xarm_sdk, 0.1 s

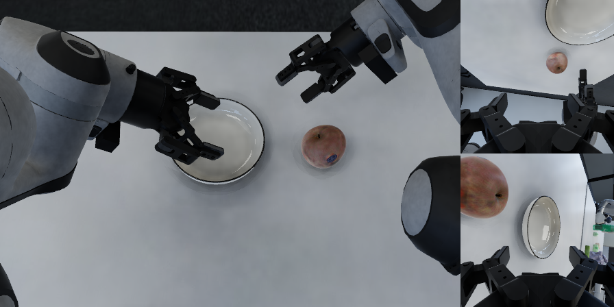R 669 -61 111, -40 71 -58, -19 55 81, 85. L 513 62 221, 6 -80 -60, 98 16 -10, 85. Camera 81 3 962, 47 4 -88, 9 -100 0
right.set_servo_cartesian([668.8, -60.7, 111.2, 125.4, -4.8, -154.3])
right.set_gripper_position(848)
left.set_servo_cartesian([513.0, 61.6, 220.5, -170.2, 52.6, 106.9])
left.set_gripper_position(849)

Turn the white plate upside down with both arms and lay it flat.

right.set_servo_cartesian([668.6, -56.1, 105.1, 125.3, -3.1, -151.8])
right.set_gripper_position(850)
left.set_servo_cartesian([513.0, 61.6, 220.8, -166.4, 51.8, 111.4])
left.set_gripper_position(850)
